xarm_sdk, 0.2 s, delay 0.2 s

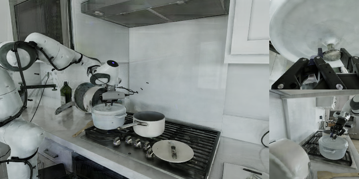R 509 202 195, 15 52 -84, -96 27 -1, 36. Camera 72 -816 489, 53 83 -17, 84 -54 0
arm.set_servo_cartesian([509.1, 202.2, 195.2, -179.6, 32.7, -105.4])
arm.set_gripper_position(351)

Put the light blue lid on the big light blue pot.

arm.set_servo_cartesian([508.6, 203.2, 191.5, -180.0, 31.7, -105.7])
arm.set_gripper_position(536)
